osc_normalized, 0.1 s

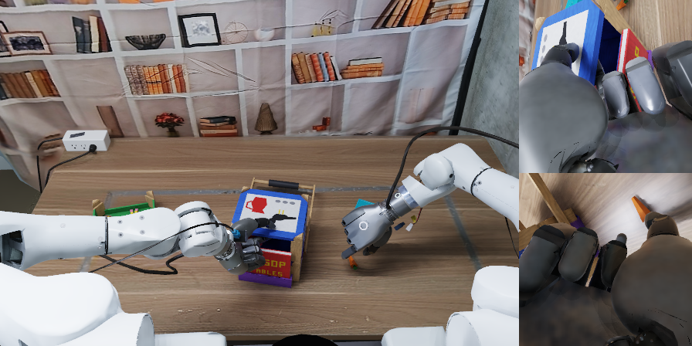R 480 -212 58, 34 2 -94, 7 -100 0, 32, tips -61 -143 232, -59 -185 231, -28 -136 138, -7 -141 132, 7 -152 120. L 468 5 171, 40 -91 -14, -15 8 -99, 16, tips -61 154 218, -61 178 218, -32 148 126, -15 158 120, 5 162 111. Camera -182 47 963, 73 -2 -68, -4 -100 -1

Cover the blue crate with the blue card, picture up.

[0.000, 0.000, 0.000, 0.000, 0.000, 0.000, 0.29, 0.000, 0.000, 0.000, 0.000, 0.000, 0.000, 0.000, 0.000, 0.000, 0.000, 0.000, 0.000, 0.000, 0.000, 0.000, -0.048, 0.012, 0.004, 0.000, 0.000, 0.000, 0.61, 0.000, 0.000, 0.000, 0.000, 0.000, 0.000, 0.000, 0.000, 0.000, 0.000, 0.000, 0.000, 0.000, 0.000, 0.000]
